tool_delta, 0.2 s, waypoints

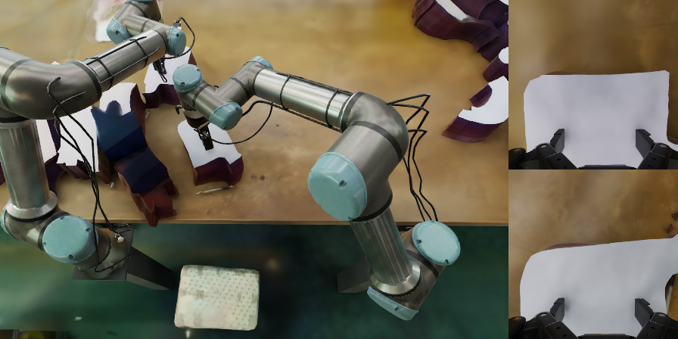R -177 986 564, -1 100 0, 37 0 -93, 87. L -337 985 880, 0 100 1, -12 1 -99, 88. Camera 1095, -1 91 41, 100 1 0

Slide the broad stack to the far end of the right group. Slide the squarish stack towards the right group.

R501500505500500500499 L500500506500500500500
